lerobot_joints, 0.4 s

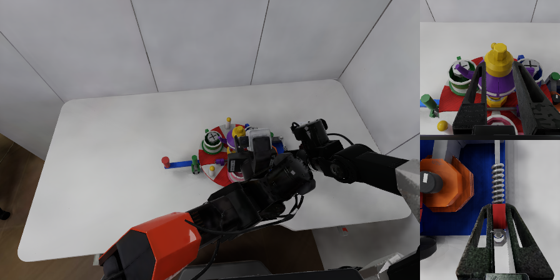R joints 20 101 -57 13 -8 17, 353 -224 76, 52 2 -86, 4 -100 -1, 9. L joints -65 124 -102 12 66 -31, 334 -47 226, 96 6 -26, 6 -100 -2, 23. Camera 73 61 688, 51 -5 -86, -9 -100 0
{"right_j1.pos": 20.3, "right_j2.pos": 101.0, "right_j3.pos": -56.5, "right_j4.pos": 12.9, "right_j5.pos": -7.6, "right_j6.pos": 17.0, "right_grip.pos": 10, "left_j1.pos": -65.1, "left_j2.pos": 123.8, "left_j3.pos": -101.9, "left_j4.pos": 11.6, "left_j5.pos": 65.5, "left_j6.pos": -30.6, "left_grip.pos": 25}

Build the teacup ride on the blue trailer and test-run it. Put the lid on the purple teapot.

{"right_j1.pos": 21.5, "right_j2.pos": 99.8, "right_j3.pos": -49.9, "right_j4.pos": 4.1, "right_j5.pos": -9.7, "right_j6.pos": 17.3, "right_grip.pos": 0, "left_j1.pos": -65.1, "left_j2.pos": 123.8, "left_j3.pos": -101.9, "left_j4.pos": 11.6, "left_j5.pos": 65.5, "left_j6.pos": -30.6, "left_grip.pos": 24}
